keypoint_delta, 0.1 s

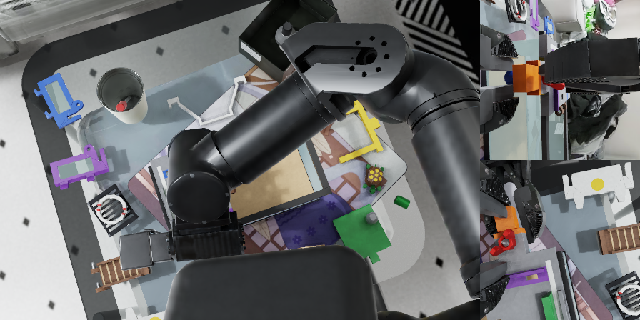R -43 1038 65, 0 100 -1, -12 1 99, 56. L -42 1097 59, -33 10 94, 94 1 33, 17. Camera 1174, 0 98 21, 100 0 0

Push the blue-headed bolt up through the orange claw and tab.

R499498503532501508471500497 L500500500483500494516500506
